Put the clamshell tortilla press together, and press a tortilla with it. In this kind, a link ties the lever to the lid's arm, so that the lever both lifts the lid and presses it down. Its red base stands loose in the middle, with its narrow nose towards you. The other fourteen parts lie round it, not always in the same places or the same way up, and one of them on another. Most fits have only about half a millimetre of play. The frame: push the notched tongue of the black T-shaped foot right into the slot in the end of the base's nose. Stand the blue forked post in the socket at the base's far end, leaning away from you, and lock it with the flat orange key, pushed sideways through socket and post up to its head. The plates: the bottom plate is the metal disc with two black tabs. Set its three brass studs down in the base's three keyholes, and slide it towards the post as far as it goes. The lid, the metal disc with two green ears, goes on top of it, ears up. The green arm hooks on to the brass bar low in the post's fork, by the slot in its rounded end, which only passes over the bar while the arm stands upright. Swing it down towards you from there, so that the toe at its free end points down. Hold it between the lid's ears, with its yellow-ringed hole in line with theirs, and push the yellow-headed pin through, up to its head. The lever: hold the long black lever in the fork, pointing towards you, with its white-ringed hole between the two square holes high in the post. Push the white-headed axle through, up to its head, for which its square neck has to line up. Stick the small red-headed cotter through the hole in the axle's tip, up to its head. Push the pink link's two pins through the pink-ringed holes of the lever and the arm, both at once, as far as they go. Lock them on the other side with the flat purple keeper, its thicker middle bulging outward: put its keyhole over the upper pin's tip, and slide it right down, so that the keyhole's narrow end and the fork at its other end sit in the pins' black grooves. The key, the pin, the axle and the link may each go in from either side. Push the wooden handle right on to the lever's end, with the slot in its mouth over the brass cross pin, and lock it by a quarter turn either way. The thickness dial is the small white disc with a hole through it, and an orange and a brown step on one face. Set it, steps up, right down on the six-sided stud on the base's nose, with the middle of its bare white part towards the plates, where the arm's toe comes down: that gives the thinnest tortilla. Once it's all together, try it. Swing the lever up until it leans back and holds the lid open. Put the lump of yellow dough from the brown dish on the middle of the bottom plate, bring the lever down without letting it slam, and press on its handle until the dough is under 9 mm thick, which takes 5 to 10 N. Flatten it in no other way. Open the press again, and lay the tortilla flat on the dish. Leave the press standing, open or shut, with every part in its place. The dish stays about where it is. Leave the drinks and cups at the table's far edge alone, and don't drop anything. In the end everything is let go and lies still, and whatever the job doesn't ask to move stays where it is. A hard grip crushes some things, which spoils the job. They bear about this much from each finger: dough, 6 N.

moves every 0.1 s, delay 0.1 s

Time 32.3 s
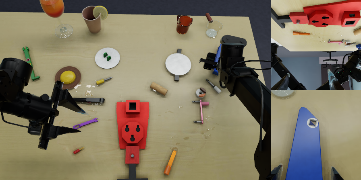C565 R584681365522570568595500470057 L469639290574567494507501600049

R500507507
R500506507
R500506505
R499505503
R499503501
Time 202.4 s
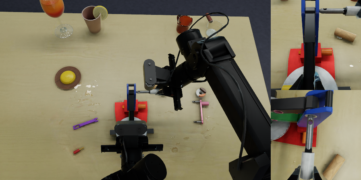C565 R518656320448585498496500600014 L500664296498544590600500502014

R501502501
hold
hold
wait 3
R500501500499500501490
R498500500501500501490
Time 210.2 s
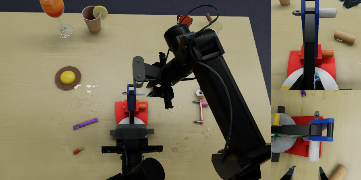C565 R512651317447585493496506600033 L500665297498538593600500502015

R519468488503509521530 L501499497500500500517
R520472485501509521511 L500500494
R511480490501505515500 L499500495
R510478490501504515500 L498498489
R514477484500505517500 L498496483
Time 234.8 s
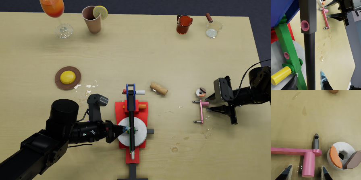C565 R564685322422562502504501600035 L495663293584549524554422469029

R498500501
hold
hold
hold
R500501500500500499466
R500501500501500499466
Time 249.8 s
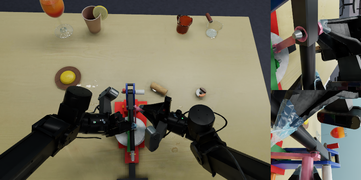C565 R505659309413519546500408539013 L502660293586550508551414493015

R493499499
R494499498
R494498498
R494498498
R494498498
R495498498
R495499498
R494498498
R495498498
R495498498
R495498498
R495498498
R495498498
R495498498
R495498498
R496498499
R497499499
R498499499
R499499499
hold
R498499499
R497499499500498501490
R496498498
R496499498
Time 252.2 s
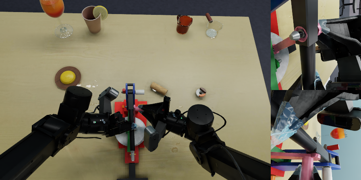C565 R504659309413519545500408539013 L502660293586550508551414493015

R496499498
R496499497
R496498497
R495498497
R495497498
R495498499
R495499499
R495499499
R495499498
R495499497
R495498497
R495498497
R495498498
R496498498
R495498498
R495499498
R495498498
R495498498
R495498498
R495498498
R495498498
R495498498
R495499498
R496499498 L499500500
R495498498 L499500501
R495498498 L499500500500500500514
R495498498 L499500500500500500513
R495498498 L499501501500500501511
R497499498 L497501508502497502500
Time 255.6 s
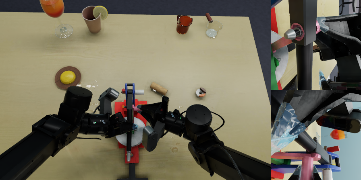C565 R503659309413519545500408539013 L502660292586550507551414493026

R499499498 L482489499
R502499499 L478487498
R504500500500500500490 L477487496498500500500
R504500500500500500514 L479491497494497501500
R503500500500500500513 L482495498490493502500
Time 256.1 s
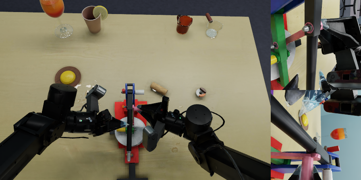C565 R503659309413519545500408539013 L493656293585552509552415496026

R506499499500500500511 L485501499486490503500
R511501502500503499500 L486505501484487503500
R518500500500504499500 L485507503483485504500
R523499498501505498500 L485508503483484504500
R526497495501504499500 L484509503482484504500
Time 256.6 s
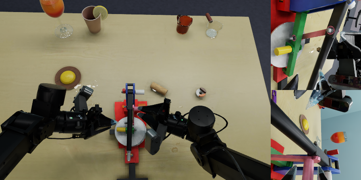C565 R505658306411518542501408540025 L486657294582556512553418522026

R527497494501503499500 L484509503482484504500
R522500497501498500500 L484509503482484504500
R517502502501495501500 L485508503482484504500
R509505506501490503500 L485508503483483504500
R503506510501487505500 L485509503483483504500
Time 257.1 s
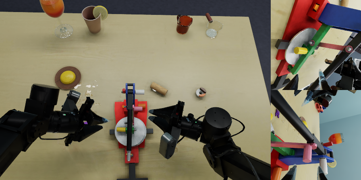C565 R512656303407514535501408540025 L480660295576564516548430553026

R500506511501485505500 L485510503483483504500
R500505511501484506500 L484510503483482503500
R502504508501491503500 L484510503483482503500
R505503505 L484510503483482503500
R505502505500503499500 L484511503483482504500
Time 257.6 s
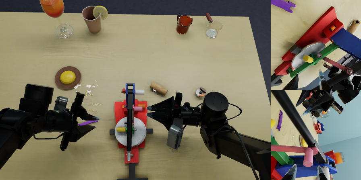C565 R510658305401505512500408539025 L473663297569570519532447578026

R505503507500504499500 L484510503483482504500
R505503507500504499500 L484510503483481503500
R506503507500504499500 L484511502484481503500
R505503506500504499500 L484511502484481503500
R503502504499503499500 L484510502484481503500
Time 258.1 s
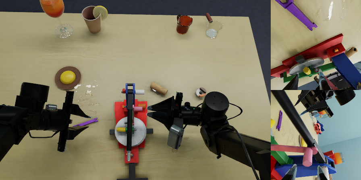C565 R511658306401505513500408538025 L467667299561577520510467594026

R501502502 L483510502484481503500
L483510502484480504500
L484510501486481503500
L487509501488484503500
L489508500489487502500
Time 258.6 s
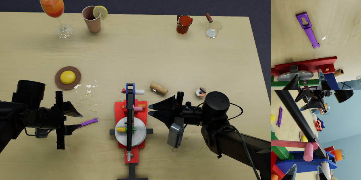C565 R511658307401506515500408539025 L460670301553582520484487598026

L493506498492492502500
L493505498493492502500
L492506499493491502500
L490507499492490502500
L490507499492490502500
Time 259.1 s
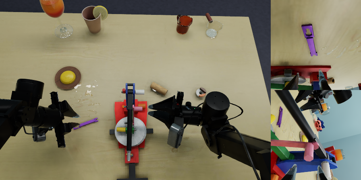C565 R511658307401506515500408539025 L457672302550585519472495596026

L493505499494492502500
L496503498496496502500
L497502497497498501500
L498503497497499501500
L498503497497499501500
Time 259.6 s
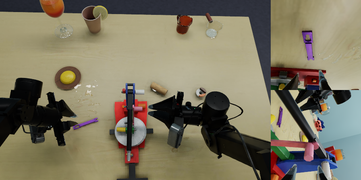C565 R511658307401506515500408539025 L455672302548586519465499594026

L498503497
L499501497
L499501498
hold
hold
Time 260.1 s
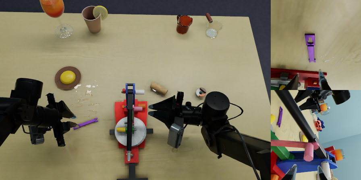C565 R511658307401506515500408539025 L455673301547587517464501593026

hold
L505510502
L509517503
L509517503
L508514504
L507512505
L507512504
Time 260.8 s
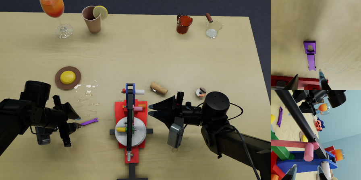C565 R511658307401506515500408539025 L458679302547587516464502593026

L506509503
L504507502
L504507502
L504507502
L505508502
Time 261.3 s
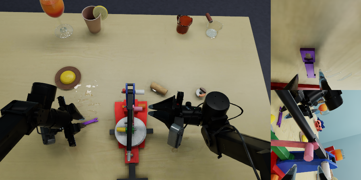C565 R511658307401506515500408539025 L460683303547587517464502593026

L504507502
L503504501
L501502501
hold
hold
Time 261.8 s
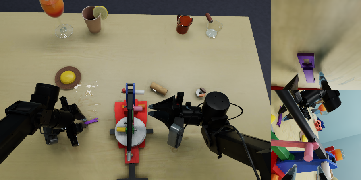C565 R511658307401506515500408539025 L461685304547587517464501593026

L501501500500499500474
L501501500501499500474
L500501499500500500486
L500501499500500501491
L500501498499500501491
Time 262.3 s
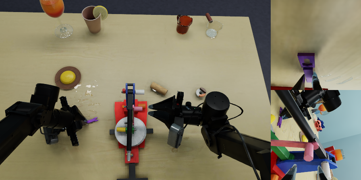C565 R511658307401506515500408539025 L461685304547587518463501593010

L499501499499500501491
hold
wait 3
L499496499
L500490499
L500482499501501500491
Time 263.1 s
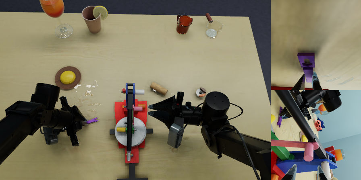C565 R511658307401506515500408539025 L461685304546587517463502593010

L502474501502503499491
L505474504506508498491
L506479504507512497491
L507485502508517497491
L509487502509520496491
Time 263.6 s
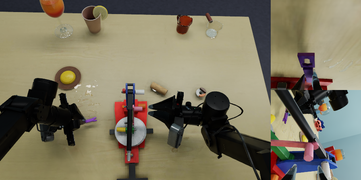C565 R511658307401506515500408539025 L461678303545588514473499596010

L510491502510521496491
L510492502510522496491
L510491503511522496491
L510491502511522495491
L510491502511521495491
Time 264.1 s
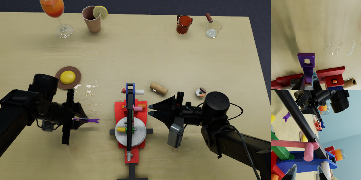C565 R511658307401506515500408539025 L464676303550586509504487599010

L510491502512521495491
L509491503512521494491
L510491503512521494491
L510491503512521494491
L510490502513521494491
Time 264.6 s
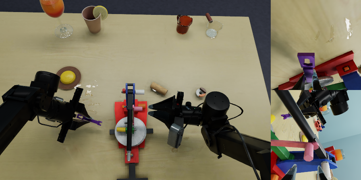C565 R511658307401506515500408539025 L466675303555583505533473590010

L510490502513521493491
L510490502513521493491
L510491502513520492491
L510491502513520492491
L510490502513520492492
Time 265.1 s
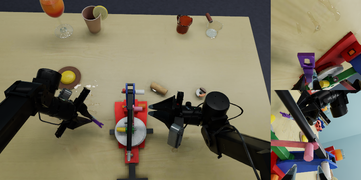C565 R511658307401506515500408539025 L469674303560580500556458571009

L510490503514520492491
L510490502514519492491
L510490502514519491491
L511489502515519491491
L511489502515519490491
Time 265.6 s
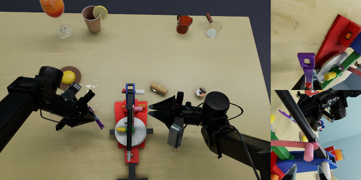C565 R511658307401506515500408539025 L471673303564576495570444544009

L511489503515519490491
L511489503515519490491
L511489502515518490491
L511489502516518490491
L511489502516518489491
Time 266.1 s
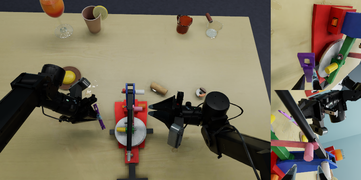C565 R511658307401506515500408539025 L473672303569572491573432512009

L511489502516518489491
L511489502516517488491
L511489502516517488491
L511488502516517488491
L511488502517516488491
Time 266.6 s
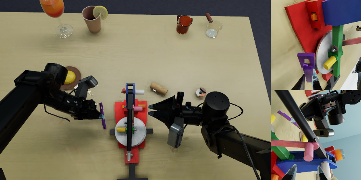C565 R511658307401506515500408539025 L476671303573568487564427478009

L511488502517516488491
L511488503517516487491
L510488502517515487491
L510488502517515487491
L511487502517515487491
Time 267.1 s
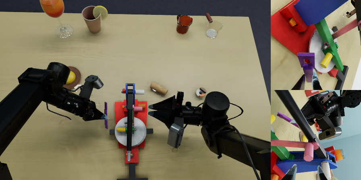C565 R511658307401506515500408539025 L478670303576563484548429448009

L511488502517515486491
L511487501517514486491
L511487502517513486491
L511487502517513486491
L511487502517512486491
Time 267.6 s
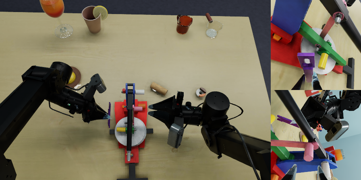C565 R511658307401506515500408539025 L481669304580557481526439425010

L510487502517511486491
L511487503517511486491
L514488503514509487491
L515488502510507489491
L512488503507504491491
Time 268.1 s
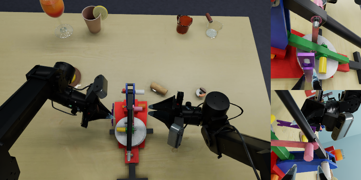C565 R511658307401506515500408539025 L484668304582553479506455411010

L511488503505502493491
L511489503503500494491
L513490503502500494491
L513489503502500494491
L512489502502500494491
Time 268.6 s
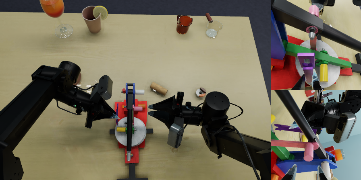C565 R511658307401506515500408539025 L488668304583552478502459409010

L509489503502499494491
L505489503501499494491
L504487502501500494491
L504486502501500494491
L504487502502500494491
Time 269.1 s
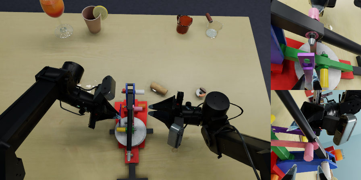C565 R511658307401506515500408539025 L489668304583552478502458409010

L504488502502500494491
L503490502502500495491
L502493502501500497491
L501496501
L500498501
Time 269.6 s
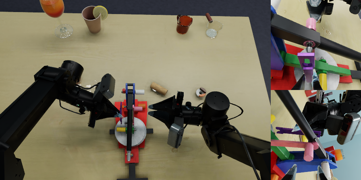C565 R511658307401506515500408539025 L491666304585548479500460409010

hold
hold
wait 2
R493500501 L501499499
R487500502500501501500 L502499499500500498491
R485500502 L502499499
